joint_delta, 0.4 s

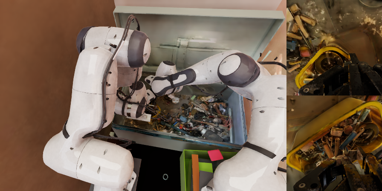R joints -6 78 41 -94 -31 144 -67, 445 171 97, -35 31 -88, -92 -30 26, 20. L joints -4 51 0 -142 1 193 -7, 382 198 83, 0 0 -100, 0 100 0, 0. Camera -51 20 1076, 49 18 -85, 19 -98 -9

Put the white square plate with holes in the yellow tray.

R516517500529524490494480 L499508500507499501499500
